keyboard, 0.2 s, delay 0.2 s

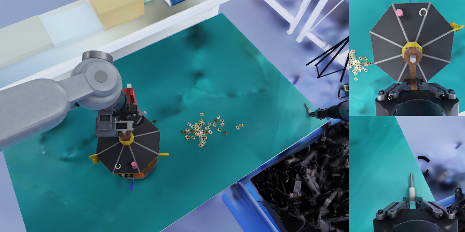R 563 892 456, -8 91 40, 98 1 17, 11. L -144 671 329, 0 97 23, -100 0 -1, 12. Camera 906, 0 89 45, 100 0 0

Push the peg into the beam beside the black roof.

R> r22 w2 x11 L> x12
